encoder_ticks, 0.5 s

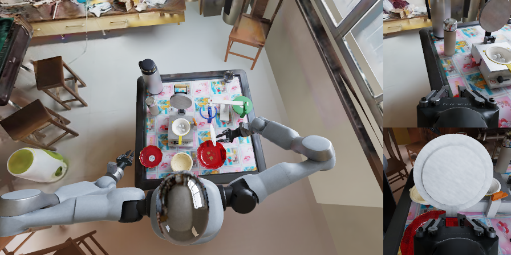R joints -127 -26 49 101 62 18 -46, 343 -204 202, -3 78 -62, 100 -3 -8, 24. L joints 66 32 41 -139 -78 -29 -16, 305 329 221, 73 -22 -65, -29 -96 0, 21. Camera 19 -27 1361, 34 -2 -94, -8 -100 0
607,1753,2600,3195,2748,2257,1520,24,2794,2409,2517,469,1164,1723,1865,21

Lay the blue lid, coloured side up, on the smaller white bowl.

565,1788,2616,3246,2907,2220,1538,0,2794,2409,2517,469,1164,1723,1865,22
